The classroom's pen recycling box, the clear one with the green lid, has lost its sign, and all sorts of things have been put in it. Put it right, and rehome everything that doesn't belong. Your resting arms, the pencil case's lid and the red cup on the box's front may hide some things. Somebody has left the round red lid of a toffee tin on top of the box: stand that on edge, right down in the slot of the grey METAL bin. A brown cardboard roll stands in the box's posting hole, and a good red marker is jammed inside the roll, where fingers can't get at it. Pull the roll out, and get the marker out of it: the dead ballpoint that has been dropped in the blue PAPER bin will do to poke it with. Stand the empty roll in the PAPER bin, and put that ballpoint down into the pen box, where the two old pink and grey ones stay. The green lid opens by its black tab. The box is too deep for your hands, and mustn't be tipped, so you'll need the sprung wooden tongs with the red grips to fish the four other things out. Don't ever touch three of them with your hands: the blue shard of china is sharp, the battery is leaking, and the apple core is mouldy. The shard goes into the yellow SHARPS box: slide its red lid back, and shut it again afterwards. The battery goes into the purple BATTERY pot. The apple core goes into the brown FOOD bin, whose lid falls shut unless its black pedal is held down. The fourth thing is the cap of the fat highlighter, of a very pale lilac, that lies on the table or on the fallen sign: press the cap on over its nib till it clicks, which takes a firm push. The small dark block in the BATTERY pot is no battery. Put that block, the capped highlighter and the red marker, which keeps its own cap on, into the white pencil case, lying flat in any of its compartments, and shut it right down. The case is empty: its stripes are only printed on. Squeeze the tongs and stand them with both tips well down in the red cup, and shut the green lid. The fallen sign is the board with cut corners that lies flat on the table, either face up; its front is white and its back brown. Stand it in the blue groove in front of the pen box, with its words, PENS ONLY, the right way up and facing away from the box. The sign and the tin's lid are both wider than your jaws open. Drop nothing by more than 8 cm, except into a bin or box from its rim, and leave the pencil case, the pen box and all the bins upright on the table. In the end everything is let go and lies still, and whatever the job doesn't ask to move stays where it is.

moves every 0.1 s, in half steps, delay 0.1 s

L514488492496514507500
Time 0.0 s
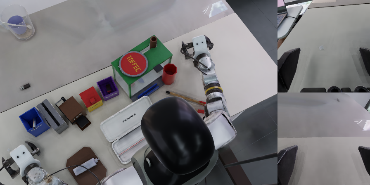C567 R554729412484534593595480523082e563701324 L390728299429537560570522568082e463703249

L528476484491526516500
L537464484488536521500
L537456489489538524500
L537456489490538525500
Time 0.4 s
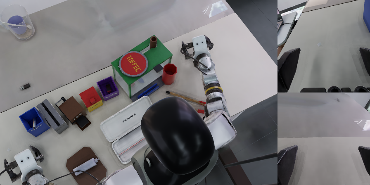C567 R554729412484534593595480523082e563701324 L395726296437537568578531555082e465702243

L536458486490536525500
L537458489490536525500
L538458490489536524500
L540460495489536524500
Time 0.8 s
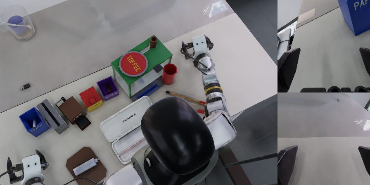C567 R554729412484534593595480523082e563701324 L402720294450535579583545533082e466698235

L541462496490536525500
L541464501490536525500
L542464503489534524500
L543466509488534525500
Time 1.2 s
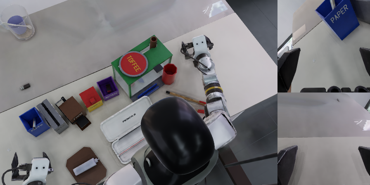C567 R554729412484534593595480523082e563701324 L411715294465535587581558509082e466694231

L545468514488534525500
L545470522489534524500
L547472527489534524500
L551476536489534524500
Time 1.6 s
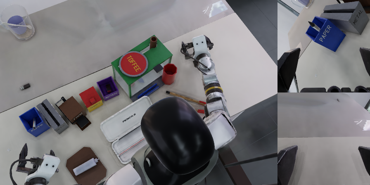C567 R554729412484534593595480523082e563701324 L420710298480538590572569487082e465690229

L556480544487534523500
L555484553487532523500
L551486555488530521500
L536492542492520514500
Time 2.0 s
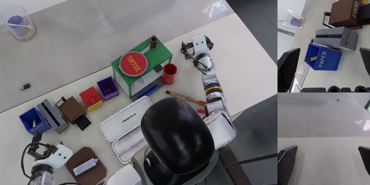C567 R554729412484534593595480523082e563701324 L430706306495543590556576467082e462688230

L536494542492518514500
L539492548491520516500
L535492543492520514500
L538496543490520513500
